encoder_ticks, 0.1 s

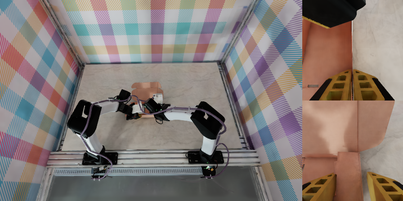R joints 53 104 58 -13 31 44, 317 -31 58, 67 4 -74, 2 -100 -3, 45. L joints -24 100 49 -20 37 59, 265 80 32, -1 -65 -76, -100 -1 2, 1. Camera -162 0 963, 50 0 -86, -1 -100 -1
2650,3234,2711,1899,2399,2544,45,1778,3187,2602,1824,2464,2717,1

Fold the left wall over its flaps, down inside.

2645,3246,2680,1914,2407,2539,33,1780,3185,2595,1835,2466,2719,0
